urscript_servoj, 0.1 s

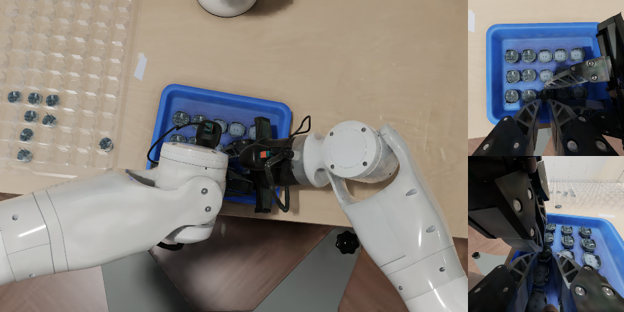R joints -58 -69 47 -65 2 5 65, 427 34 17, -4 79 -61, 100 5 0, 26. L joints 17 -59 10 -96 -139 24 63, 416 50 36, 22 -5 -97, -16 -99 2, 8. Camera 296 19 869, 18 -1 -98, 5 -100 2
servoj([-1.0072, -1.2109, 0.8168, -1.1270, 0.0431, 0.0828, 1.1397]) # right
rq_move(177) # right
servoj([0.3019, -1.0246, 0.1812, -1.6756, -2.4196, 0.4131, 1.0994]) # left
rq_move(230) # left

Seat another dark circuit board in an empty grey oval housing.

rq_move(190) # right
servoj([0.3022, -1.0339, 0.1804, -1.6692, -2.4209, 0.4144, 1.1008]) # left
rq_move(239) # left
